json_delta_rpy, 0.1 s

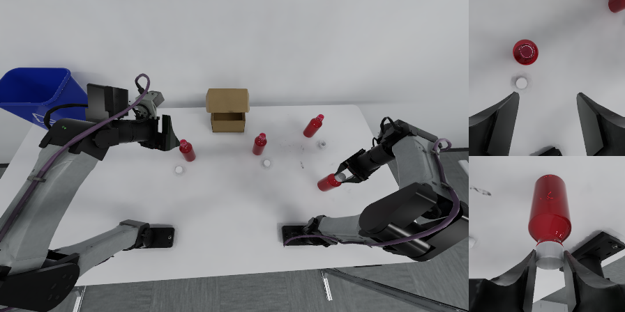R 199 -429 145, 2 -1 -100, -86 -51 -1, 30. L 292 201 255, 56 -42 -72, -38 -90 23, 68. Camera -1 1 728, 44 -3 -90, -1 -100 3

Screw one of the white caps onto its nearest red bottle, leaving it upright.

{"right": {"position": {"x": 0.4, "y": -0.3, "z": 0.5}, "rotation": {"roll": 0.1, "pitch": -0.1, "yaw": 0.0}, "grip": 0.64}, "left": {"position": {"x": 1.5, "y": -10.9, "z": -1.3}, "rotation": {"roll": -1.7, "pitch": -0.5, "yaw": -2.2}, "grip": 0.72}}
